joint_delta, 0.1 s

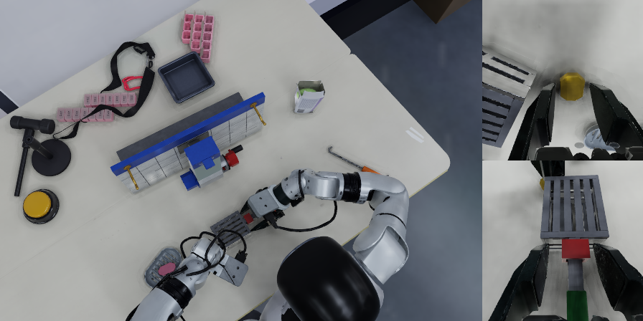R joints -29 -47 37 -23 25 37 42, 221 -15 37, 7 79 -62, 100 -9 0, 43. L joints -74 63 -89 -29 17 8 -67, 202 113 12, 0 0 -100, -42 91 0, 35. Camera 80 115 1139, 23 -17 -96, -59 -81 0

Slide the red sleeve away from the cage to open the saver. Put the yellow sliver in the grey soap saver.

R499500501500499500500471 L500500501503497496503480
